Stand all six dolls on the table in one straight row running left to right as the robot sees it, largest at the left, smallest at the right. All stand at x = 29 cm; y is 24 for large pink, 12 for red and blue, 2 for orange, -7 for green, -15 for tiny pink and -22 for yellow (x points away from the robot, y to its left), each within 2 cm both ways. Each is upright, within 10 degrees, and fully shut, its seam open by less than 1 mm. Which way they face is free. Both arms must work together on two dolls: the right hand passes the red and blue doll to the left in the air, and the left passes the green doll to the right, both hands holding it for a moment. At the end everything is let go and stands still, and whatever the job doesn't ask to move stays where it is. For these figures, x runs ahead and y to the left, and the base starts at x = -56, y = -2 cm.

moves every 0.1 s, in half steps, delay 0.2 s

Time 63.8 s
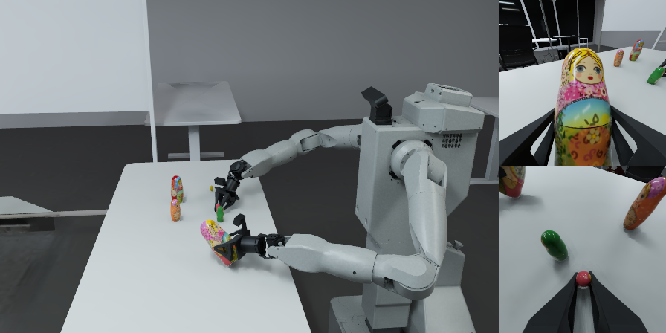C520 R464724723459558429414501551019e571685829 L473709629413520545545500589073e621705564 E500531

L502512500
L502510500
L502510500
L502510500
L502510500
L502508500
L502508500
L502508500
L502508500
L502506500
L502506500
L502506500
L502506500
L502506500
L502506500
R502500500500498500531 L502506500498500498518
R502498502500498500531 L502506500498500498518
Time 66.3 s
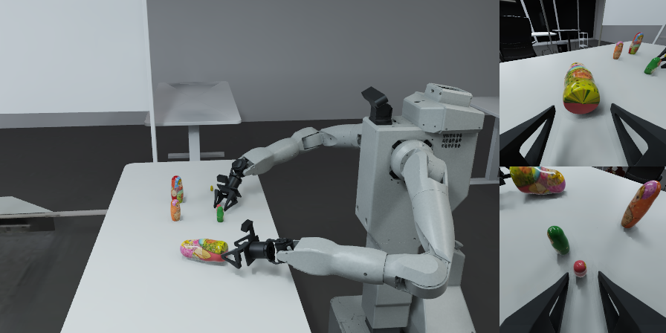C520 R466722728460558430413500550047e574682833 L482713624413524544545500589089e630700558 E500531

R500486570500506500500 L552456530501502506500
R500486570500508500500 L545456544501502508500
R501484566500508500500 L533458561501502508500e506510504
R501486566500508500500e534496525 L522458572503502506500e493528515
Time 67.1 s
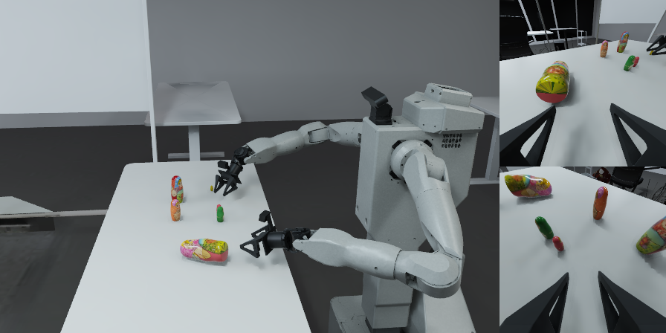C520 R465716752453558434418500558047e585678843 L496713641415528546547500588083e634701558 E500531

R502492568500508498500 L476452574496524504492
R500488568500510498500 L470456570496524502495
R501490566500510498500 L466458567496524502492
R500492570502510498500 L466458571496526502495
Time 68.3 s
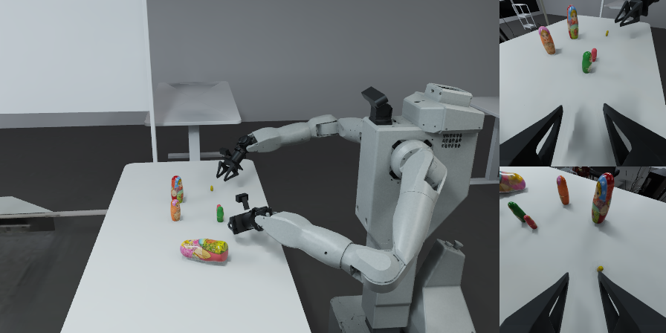C520 R464709788444559442428499569047e598672852 L484715681455548575585499552065e597707579 E500531

R497508540 L464456543500510506500
R494502522 L473460538501508506500
R495502512 L475468532503506506500
R495502508 L474472528502504506500
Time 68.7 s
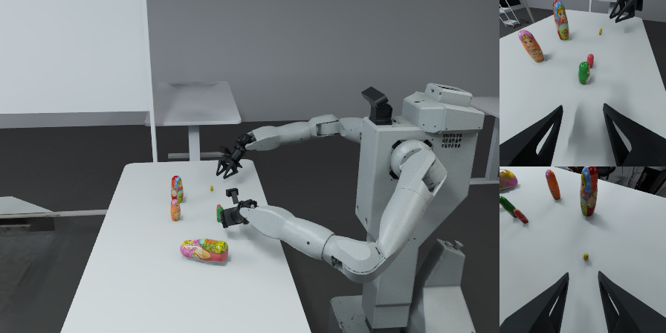C520 R463713797444561444429501571047e599672853 L478714690463551578590499544065e586705586 E500531

R495502508 L482468525504504506500
R494506498 L486466523504502506500
R493508489 L486468519504502506500
R493510485 L486470519503502508500
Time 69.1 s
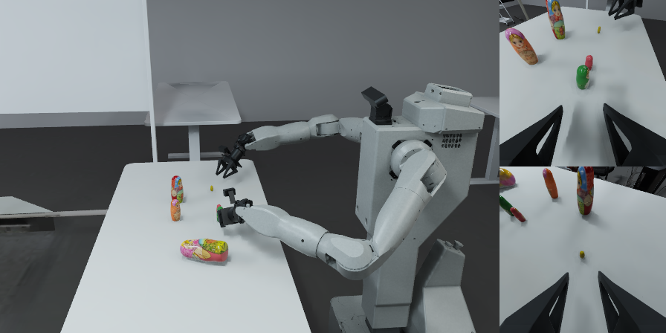C520 R463713799444561444430500571047e599672853 L476717694465552578590498543065e582705589 E500531

R493508487 L485470517503500508500
R491508491 L489472517504502506500
R491508491 L488474519504502506500
R495506494 L489472513504502506500
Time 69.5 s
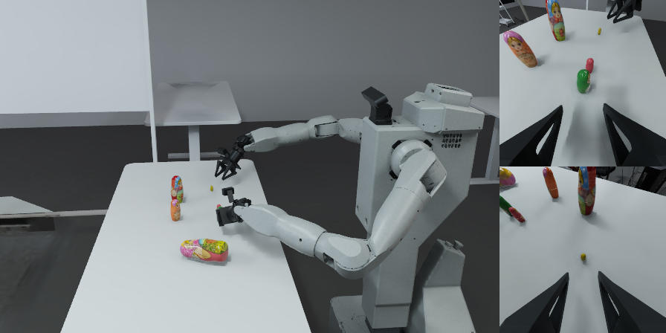C520 R461715797444561443429501571047e597673852 L475717696464552578590498543065e581706591 E500531

R498502496 L491464509503502508500
L492464505503500508500
L492464503503500508500
L492464503504502506500
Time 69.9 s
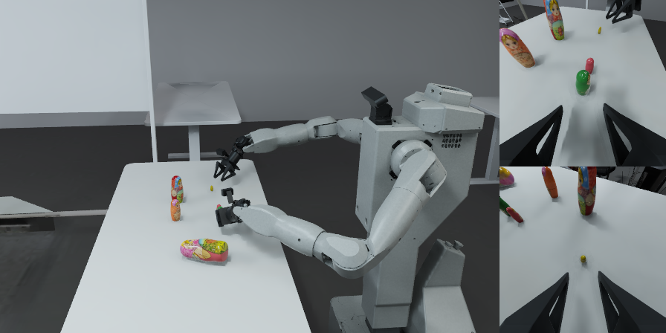C520 R461715796444561443429501571047e597674851 L474718698464552578590498543065e580706593 E500531

L494464504504502506500
L494472504502500506500
L496484502
L500494502
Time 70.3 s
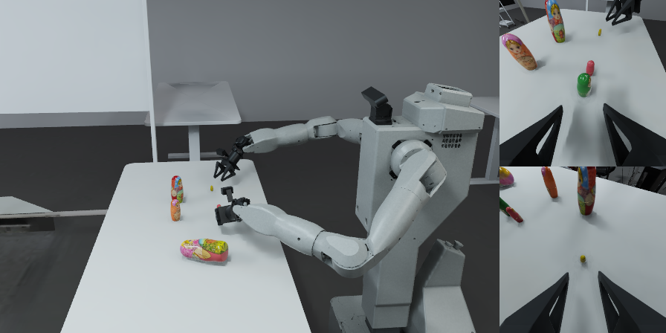C520 R461715796444561443429501570047e597674851 L473715698463551578590500543065e580705593 E500531

L500496502
hold
L503490490
L506482478
L508476452498494498500
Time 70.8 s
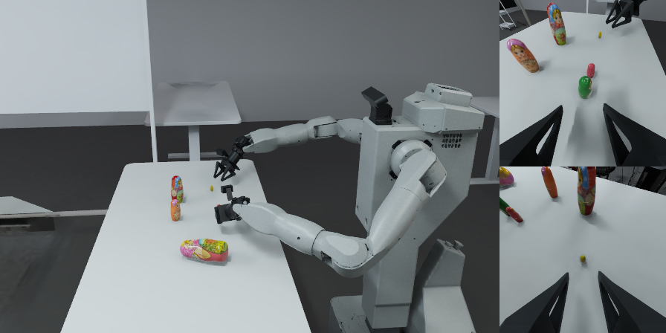C520 R461716796444561443429501570047e597674851 L473714698463550578591500542065e580705591 E500531

L506474428496488496500
L507478416493480493500
L509486418491474491500
L514494425491474487508
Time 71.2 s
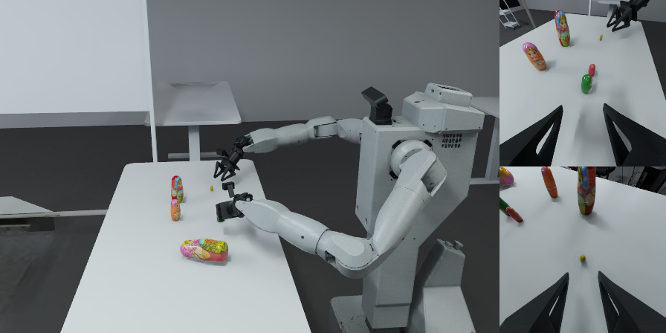C520 R461715796444561443429501571047e597674851 L474707687458552575587500549065e583703586 E500531

L516496427491476487508e530480456
L514496423489474489511e530474454
L511490417489472489507
L509482418491472491510
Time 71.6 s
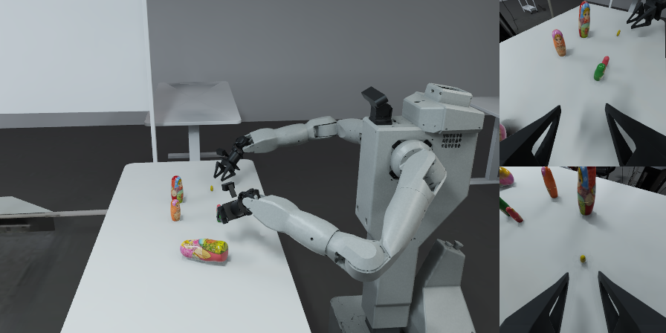C520 R461715796444561443429501571047e597674851 L477707674451560563577496564074e589700579 E500531

L510488423491474489507e522444448
L514498423489474487510e521414437
L511492411487472487507e523402436
L502466398487468493505e525404442
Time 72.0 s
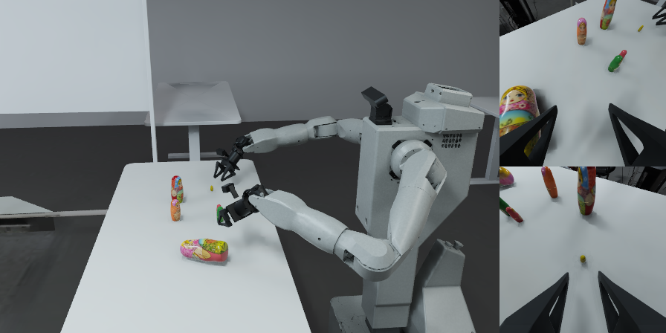C520 R461715796444561443429501570047e597674851 L479707662446568550564494576085e593692571 E500531

L497458393486468495500e524410450
L500468402489470493500
L503476412491472491500
L504488422493478493500
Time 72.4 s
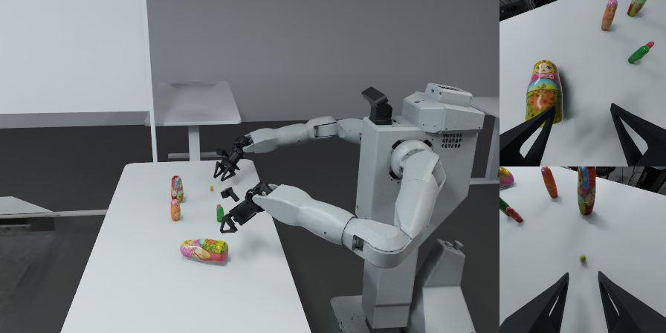C520 R461715796444561443429501570047e597674851 L479701644441574533546498589089e597678562 E500531

L505492432492486495500
L502492446494490498500e518460481
L496496454498494498500
L489492461
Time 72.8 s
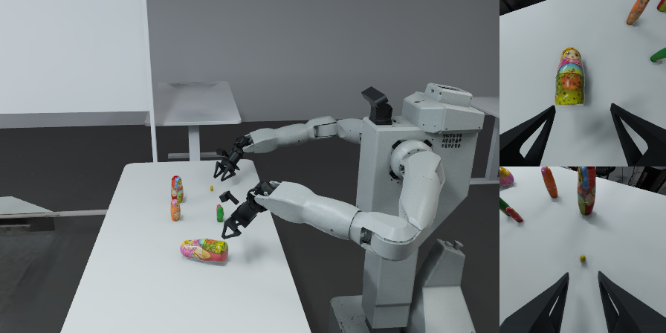C520 R461715796444561443429501570047e597674851 L481701632442578523536500593089e601671558 E500531

L491498465500496502500
L492512479e502474494
L493516493e496470498
L488508499
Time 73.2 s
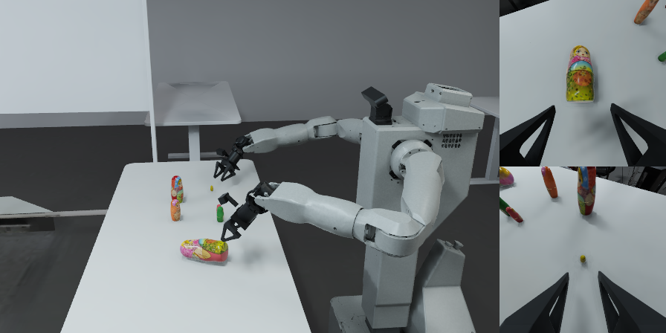C520 R461715796444561443429501570047e597674851 L480701627441578522535500594089e602667557 E500531

L484492499
L484494501
L490512503e490478503
L494514502e490472501
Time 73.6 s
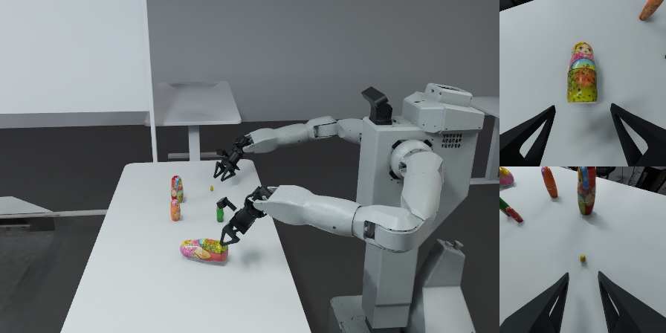C520 R461715796444561443429501570047e597674851 L478702627441578521534500594089e602664557 E500531

L494500500
L490478499
L492480499
hold
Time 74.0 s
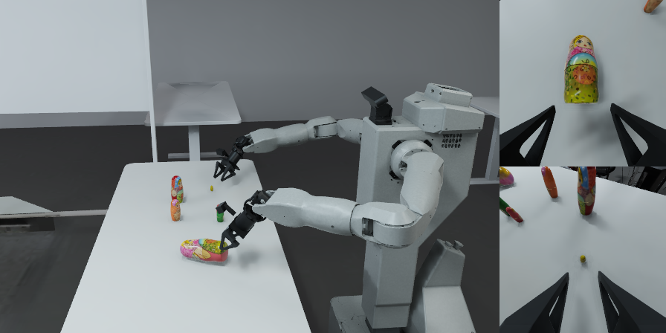C520 R461715796444561443429501570047e597674851 L477705627441578521534500594089e601662557 E500531

L500506498
L500506498
hold
hold
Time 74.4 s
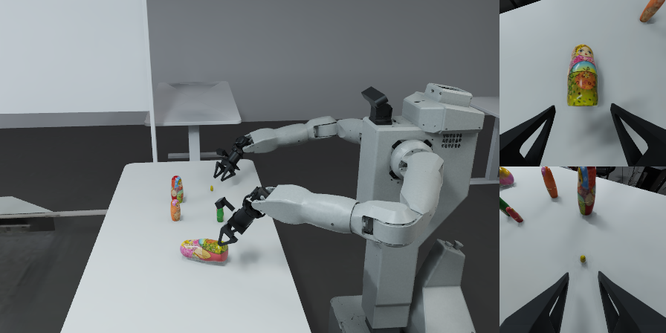C520 R461715796444561443429501570047e597674851 L477704627441578521534500594089e600661557 E500531

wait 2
L486524505
L471550510
L463566517
L464566521
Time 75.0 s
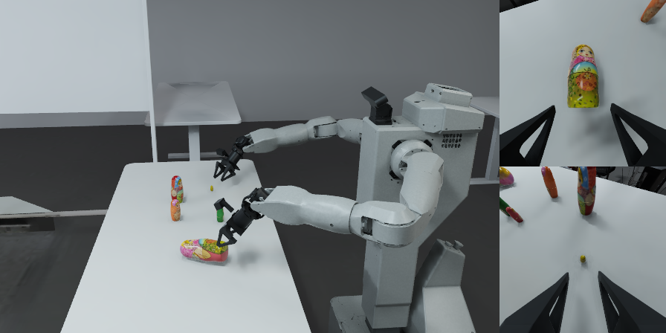C520 R460715796444561443429501570047e596674851 L474707627440577521534500594089e598663558 E500531

L475538516
L477526510
L477524508
L482516501
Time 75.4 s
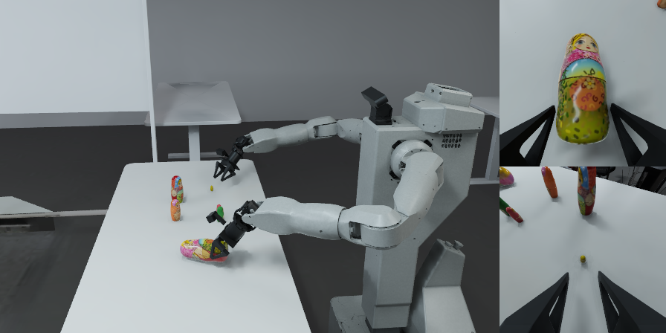C520 R460715796444561443429501570047e596674851 L469719630442579522535499594089e593666562 E500531

L496508506500500500474
L500502502500500500474
L500498500500500500486
L500498498500500500493
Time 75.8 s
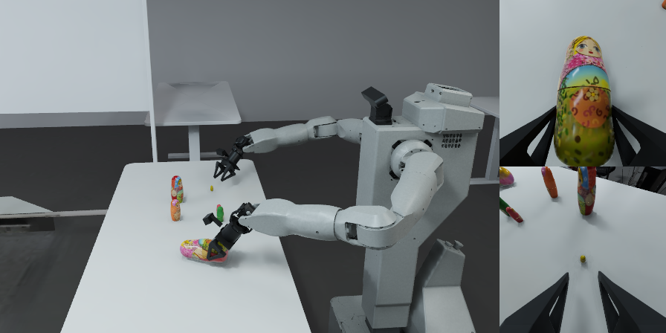C520 R460715796444561443429501570047e596674851 L466720630441578521534500594071e591667563 E500531

L500498498498500500493
L500498500500500500493
L500490500
L500482500
L500466498
L500450500
L496456500e500474496
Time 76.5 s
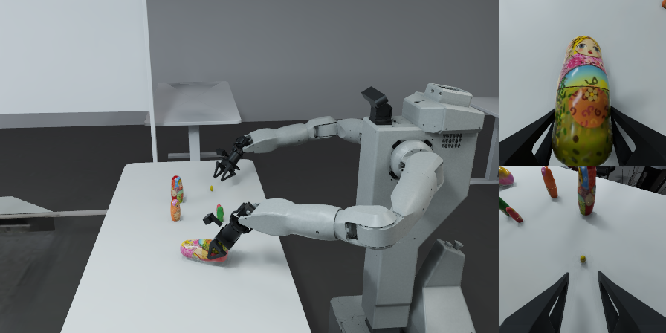C520 R460715796444561443429501570047e596674851 L467719631443579521535499594071e591666563 E500531

L494470496e500480496
L494482496
L500496496
hold
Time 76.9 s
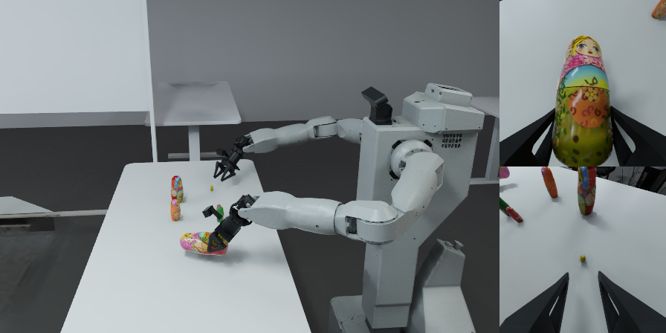C520 R460715796444561443429501570047e596674851 L466713631442579522535500594071e591663563 E500531

hold
hold
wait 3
L509500509500502500460
L518498520
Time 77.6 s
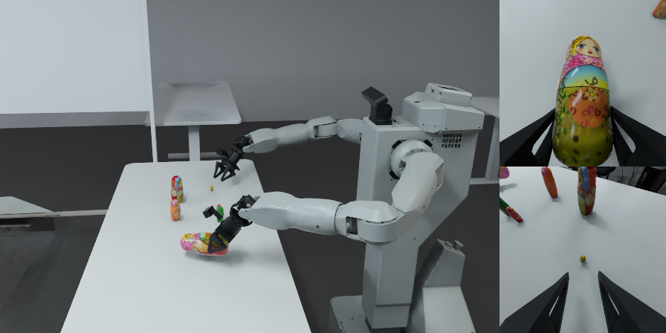C520 R460715796444561443429501570047e596674851 L467713630442579521534500594071e591663563 E500531

L533498537500516500490
L542496546500530500490
L545498542498536500490
L539494533498536502490
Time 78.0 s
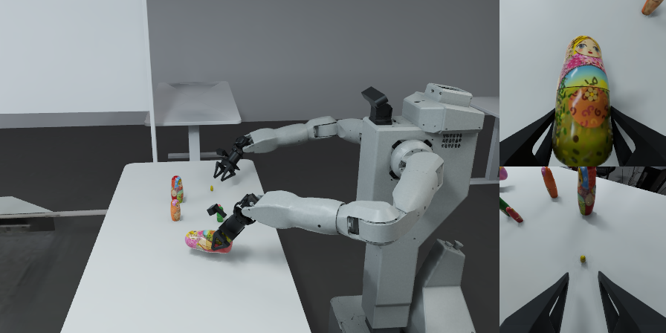C520 R460715796444561443429501570047e596674851 L472713637445578528545499589071e593663562 E500531

L534492531500536502490
L533490535500536502490
L535492535500536502490
L535492537500538502490
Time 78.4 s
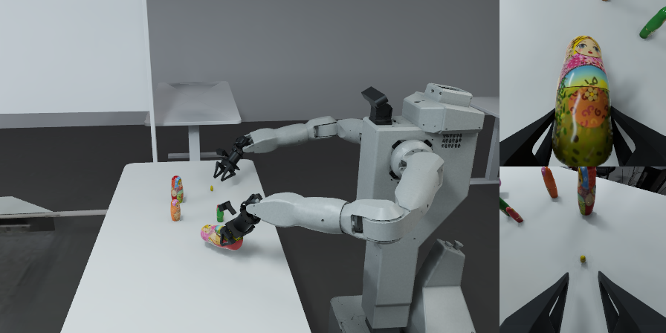C520 R460715796444561443429501570047e596674851 L481714644454579541567500575071e594661560 E500531

L535494537500538502490e500510502
L533496537500536502490e498516504
L539506541502536500490
L547522538498538496490
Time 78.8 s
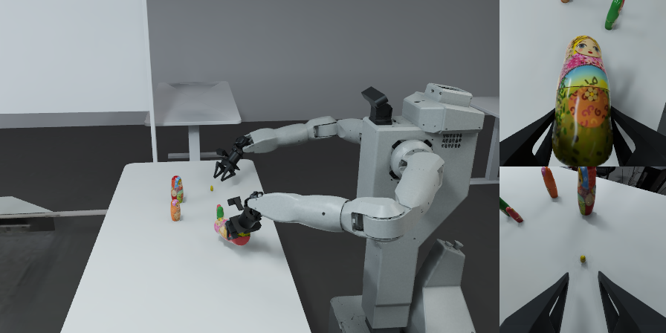C520 R460715796444561443429501570047e596674851 L487710652464577552584502554071e594660560 E500531

L537514537498532500490
L527504538500522502490e491524509
L519498534502516502490e493530507
L520512524500512498490
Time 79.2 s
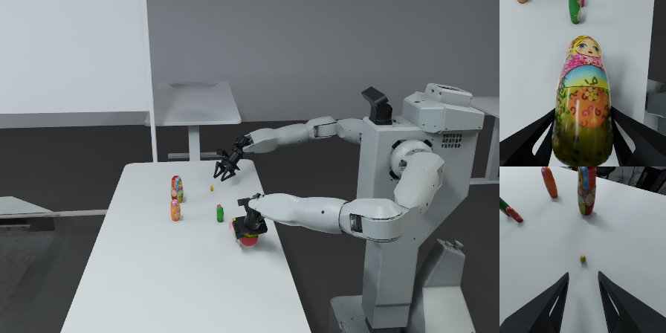C520 R460715796444561443429501570047e596674851 L495714658477579557594501535071e594661561 E500531

L519534514498506494490
L511530509
L505516508
L501510508e502520502
